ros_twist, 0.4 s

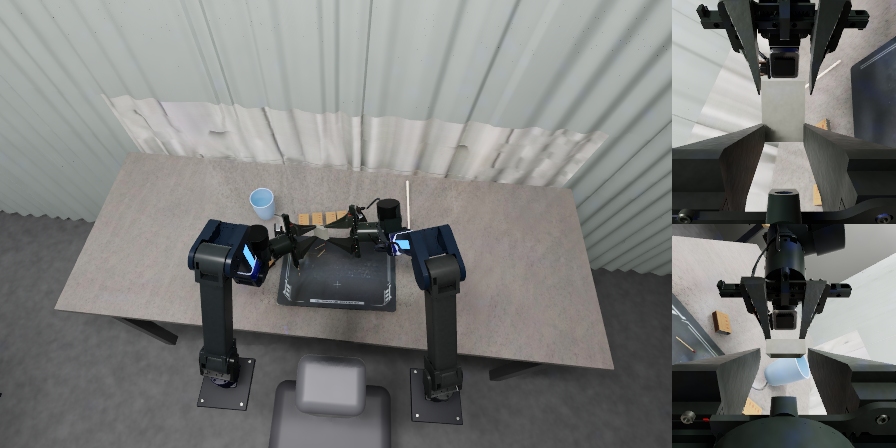R 390 33 202, 1 98 -20, 52 16 84, 43. L 396 78 190, 55 -81 -19, -52 -16 -84, 31. Camera -100 -21 1161, 48 3 -88, 6 -100 0

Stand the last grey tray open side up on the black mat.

right_twist: {linear: {x: 0.001, y: 0.002, z: -0.001}, angular: {x: 0.00, y: -0.01, z: 0.00}}
right_gripper: {position: 0.035}
left_twist: {linear: {x: 0.000, y: -0.001, z: 0.000}, angular: {x: 0.00, y: 0.00, z: 0.00}}
left_gripper: {position: 0.021}
